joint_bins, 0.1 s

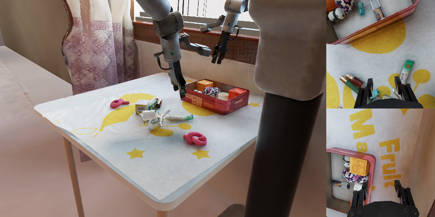R joints 73 60 -86 -78 107 68 -9, 468 -310 142, 10 26 -96, 20 -95 -24, 56. L joints -95 33 125 -108 -44 31 -22, 362 42 98, 11 -34 -94, -94 28 -21, 45. Camera -225 623 384, 70 -60 -40, -65 -76 0

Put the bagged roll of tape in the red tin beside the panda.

128 128 128 128 128 128 128 199 124 135 134 128 136 119 123 158
